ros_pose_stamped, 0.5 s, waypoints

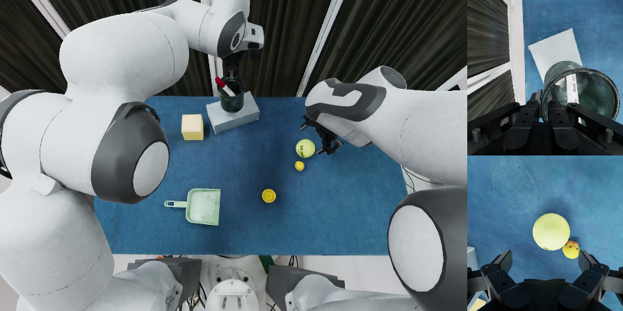R 483 -222 109, -1 26 -97, -83 -55 -14, 85. L 655 55 181, 0 1 -100, -100 -8 0, 5. Camera 111 4 856, 37 3 -93, 8 -100 0
right_pose: {position: {x: 0.4830, y: -0.2224, z: 0.1090}, orientation: {x: -0.877, y: 0.462, z: 0.068, w: 0.114}}
right_gripper: {position: 0.0849}
left_pose: {position: {x: 0.6551, y: 0.0552, z: 0.1814}, orientation: {x: -0.735, y: 0.678, z: 0.003, w: 0.000}}
left_gripper: {position: 0.0052}

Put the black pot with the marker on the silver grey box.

right_pose: {position: {x: 0.4893, y: -0.2222, z: 0.0452}, orientation: {x: -0.877, y: 0.463, z: 0.070, w: 0.108}}
left_pose: {position: {x: 0.6586, y: 0.0529, z: 0.1512}, orientation: {x: -0.735, y: 0.678, z: 0.001, w: -0.002}}
left_gripper: {position: 0.0000}
